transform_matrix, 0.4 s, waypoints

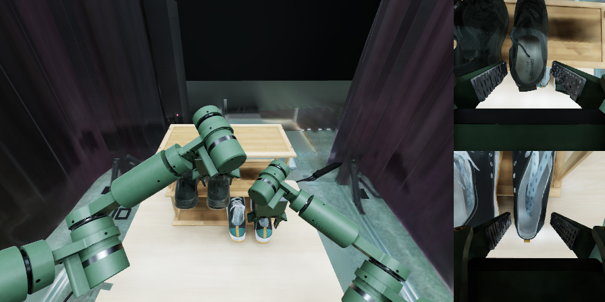R 572 -149 78, 19 -3 -98, 2 -100 4, 71. L 602 30 281, 44 -1 -90, 4 -100 3, 76. Base. Camera 107 -2 750, 83 0 -56, 0 -100 0
right matrix: 0.982 0.021 0.187 0.572 0.028 -0.999 -0.031 -0.149 0.186 0.036 -0.982 0.078; gripper: 0.071
left matrix: 0.897 0.036 0.442 0.602 0.046 -0.999 -0.012 0.030 0.441 0.031 -0.897 0.281; gripper: 0.076
base: 0.000 0.000 0.000

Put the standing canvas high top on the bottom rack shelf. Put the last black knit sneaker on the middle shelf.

right matrix: 0.982 0.018 0.185 0.522 0.026 -0.999 -0.039 -0.150 0.185 0.043 -0.982 0.129; gripper: 0.085
left matrix: 0.898 0.038 0.439 0.544 0.046 -0.999 -0.008 0.030 0.438 0.027 -0.898 0.323; gripper: 0.085
